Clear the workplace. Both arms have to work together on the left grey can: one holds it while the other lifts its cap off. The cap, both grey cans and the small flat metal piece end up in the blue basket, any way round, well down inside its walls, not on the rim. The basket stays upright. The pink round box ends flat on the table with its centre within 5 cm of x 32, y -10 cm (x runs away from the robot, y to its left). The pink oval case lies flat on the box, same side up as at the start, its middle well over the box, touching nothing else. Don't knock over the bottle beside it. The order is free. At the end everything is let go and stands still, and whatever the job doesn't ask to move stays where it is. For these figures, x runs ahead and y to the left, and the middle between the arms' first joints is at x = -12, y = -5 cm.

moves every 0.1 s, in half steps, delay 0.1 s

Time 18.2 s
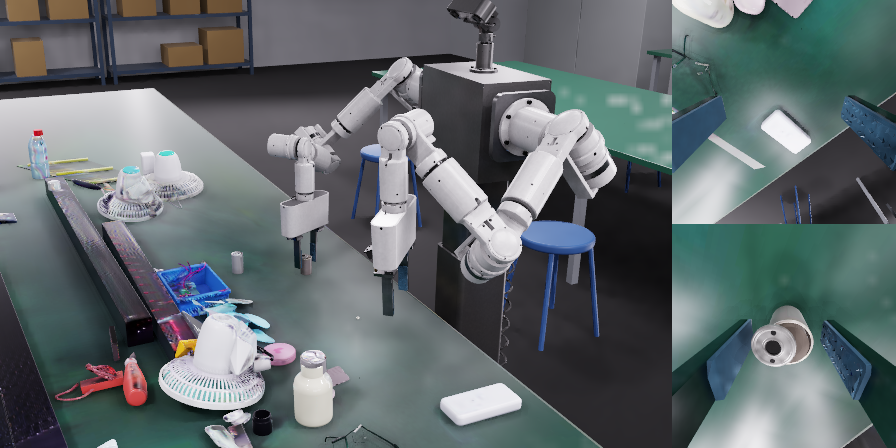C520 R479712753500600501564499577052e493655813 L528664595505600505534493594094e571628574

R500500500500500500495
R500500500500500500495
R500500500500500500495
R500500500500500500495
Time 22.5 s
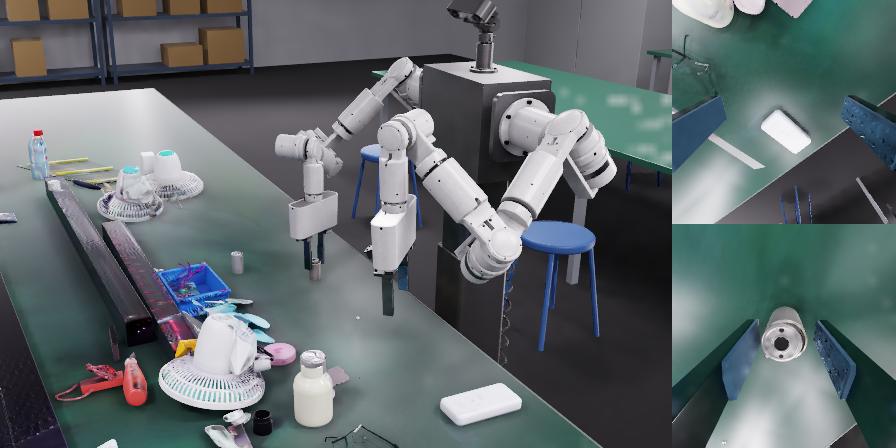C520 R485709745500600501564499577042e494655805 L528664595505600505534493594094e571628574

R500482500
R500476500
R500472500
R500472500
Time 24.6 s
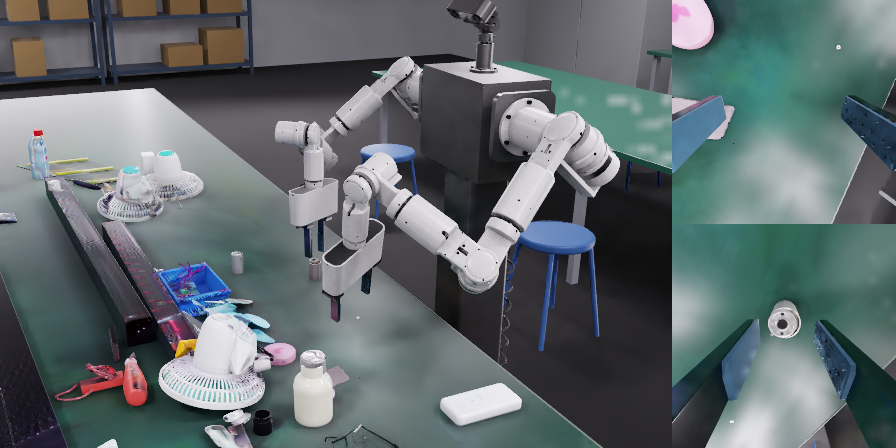C520 R485700745500600501564499577042e491650803 L504691647496589545569470566094e566647593

L453560675533522525500e499556572
L457552676531520526500e502552575
L462544674530518528500e504548578
L469534667528516529500e510546578
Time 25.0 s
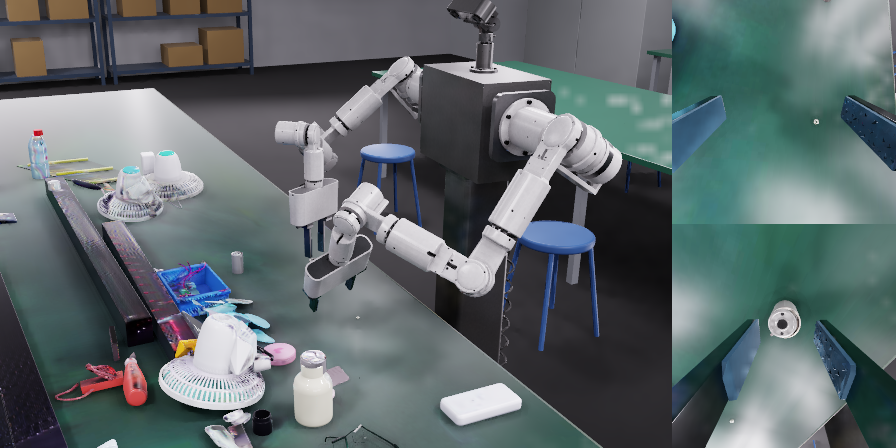C520 R485700745500600501564499577042e491650803 L495701679489577563582472549094e566656606

L474526659525512530500e512542577
L478516649523508530500e514536571
L483510634521506529500e516530568
L486502620518506528500e515524563
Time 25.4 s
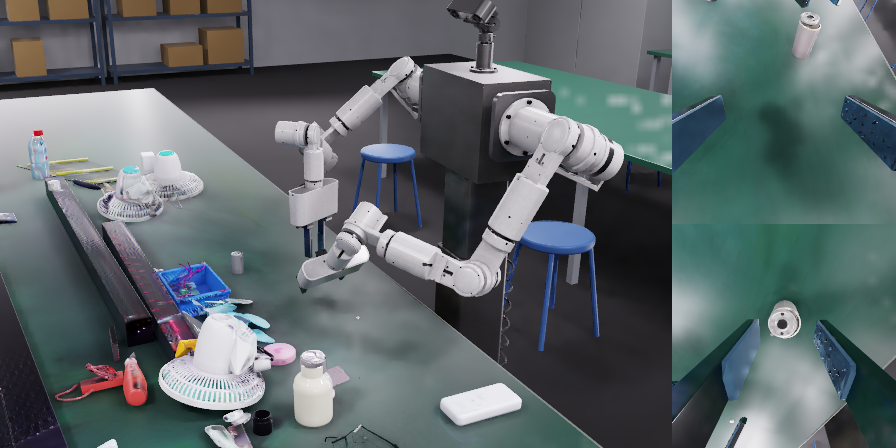C520 R485700745500600501564499577042e491650803 L490706711479561577591484538094e568664621

L490498603515504524500e513518558
L492494586511502521500e514514550
L494494568509500516500e512512538
L495492549508500514500e509508527
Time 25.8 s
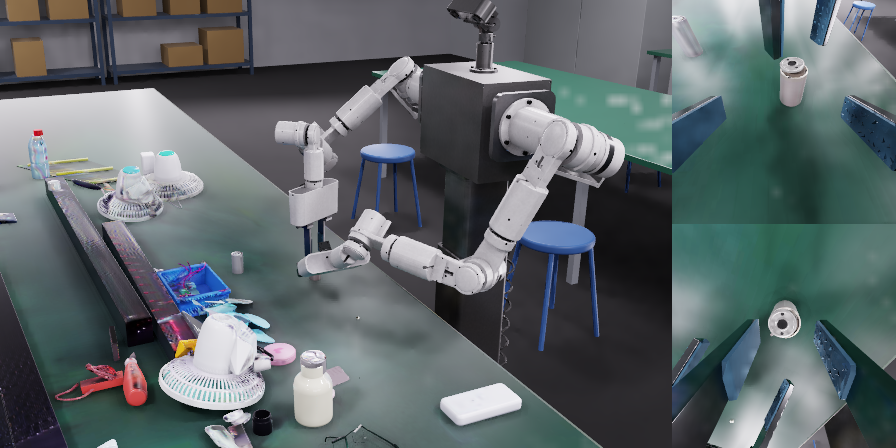C520 R485700745500600501564499577042e491650803 L487705733471547583594498534094e571668633

L499496527504500508500e505504515
L500500511e502502505
hold
hold
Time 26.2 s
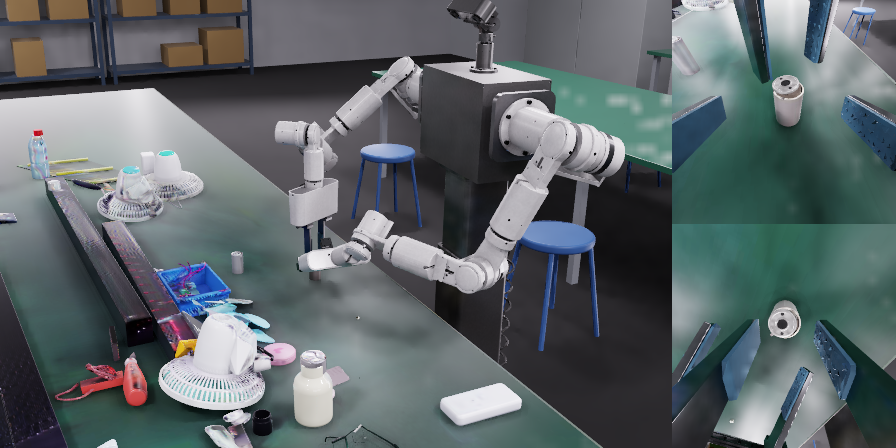C520 R485700745500600501564499577042e491650803 L487705736469545584594501534094e572669636

hold
hold
L497506508500500500479
L497514514500500500479
L496514516500500500488
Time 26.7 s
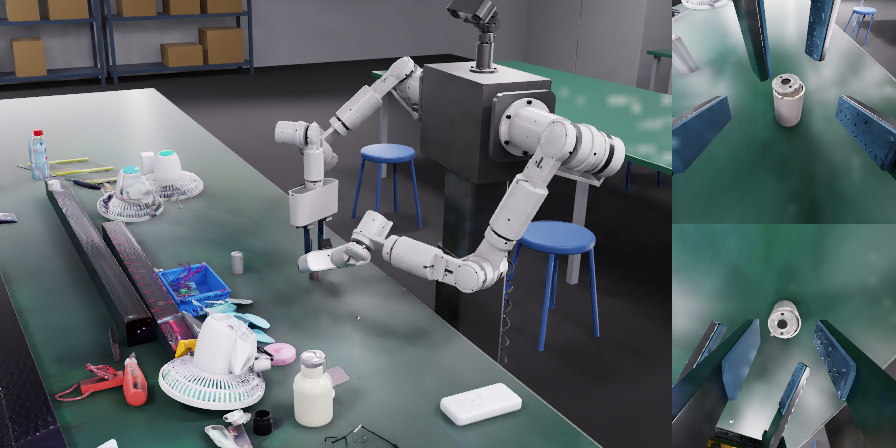C520 R485700745500600501564499577042e491650803 L487706737469545584594501534081e571669636

L497512514
L497510514e490492498
L498510512e489492496
L497508508
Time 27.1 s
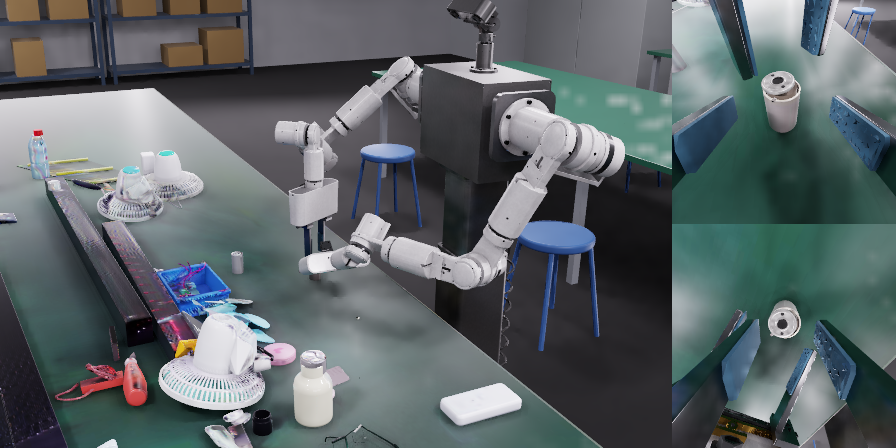C520 R485700745500600501564499577042e491650803 L487709741469545584594500534075e570668639

L497508508500500500477
L497506509500500500478
L497506509502500501487
L499506508
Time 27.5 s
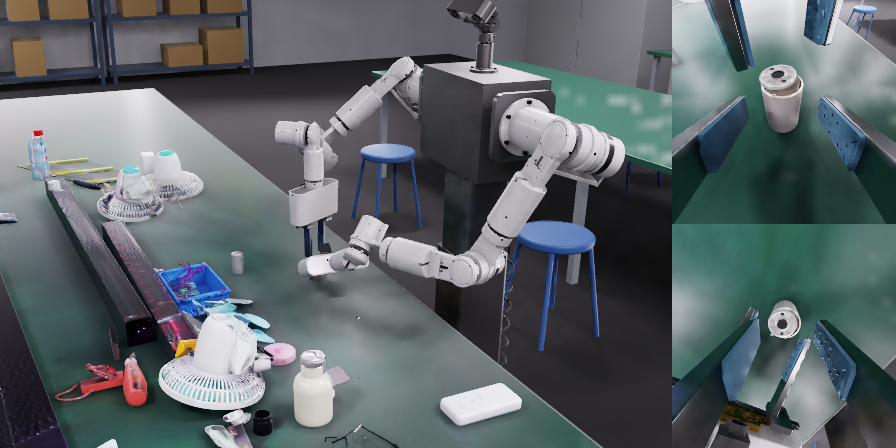C520 R485700745500600501564499577042e491650803 L486711742469545584594500534056e569667639

L500506506
L498504506
L498504506
L498504506
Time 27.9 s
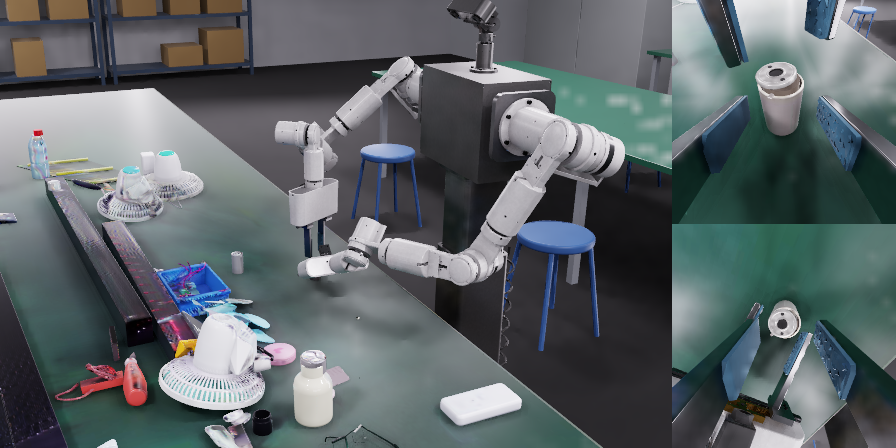C520 R485700745500600501564499577042e491650803 L486712743469545584594500534054e569667641

L499504504
L499502504e493496495
L501502504e493494495
L499502502
